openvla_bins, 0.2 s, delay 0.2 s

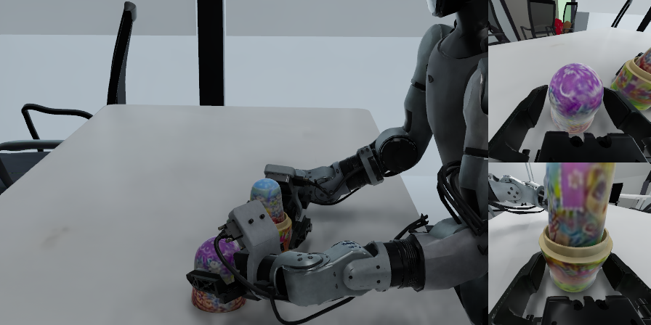R 34 122 975, -33 45 -83, -94 -9 32, 76. L -36 141 863, -65 2 76, 73 -23 64, 80. Camera 460, 0 -95 -32

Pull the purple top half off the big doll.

128 128 128 128 128 128 109 130 124 125 128 128 128 254
